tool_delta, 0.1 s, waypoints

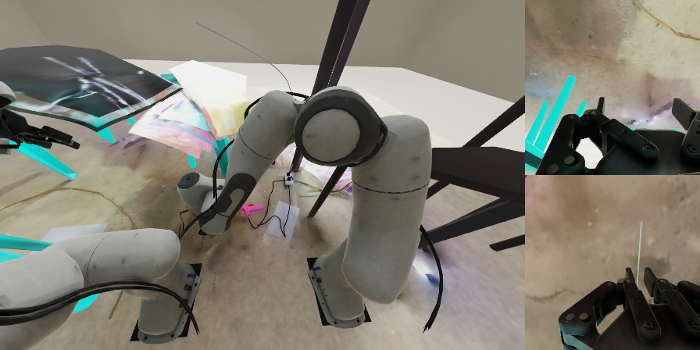R -213 685 300, 1 100 0, -22 0 -97, 21. L -672 322 421, -2 89 46, -100 -1 -3, 88. Camera 697, 2 72 69, 100 -3 0

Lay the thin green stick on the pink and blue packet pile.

R501500504500500500491
